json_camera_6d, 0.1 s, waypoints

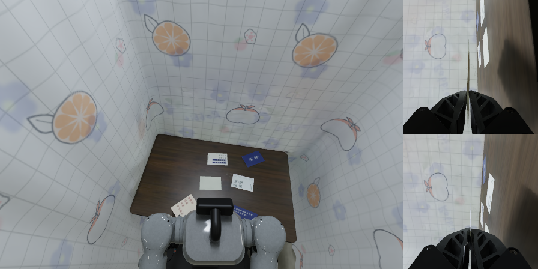R 273 518 1028, -4 -81 58, -2 58 81, 1. L -133 471 1060, 49 -69 53, -3 59 81, 1. Camera 1220, 1 -56 -83
{"right": {"position": [0.273, 0.518, 1.028], "rotation": [0.999, -0.025, 0.042, -0.019, 0.582, 0.813], "gripper": 0.001}, "left": {"position": [-0.133, 0.471, 1.060], "rotation": [0.871, 0.412, -0.269, -0.031, 0.591, 0.806], "gripper": 0.001}}

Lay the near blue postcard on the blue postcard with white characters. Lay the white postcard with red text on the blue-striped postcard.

{"right": {"position": [0.279, 0.504, 1.022], "rotation": [0.999, -0.029, 0.036, -0.012, 0.591, 0.807], "gripper": 0.000}, "left": {"position": [-0.132, 0.454, 1.052], "rotation": [0.871, 0.412, -0.267, -0.029, 0.586, 0.809], "gripper": 0.000}}
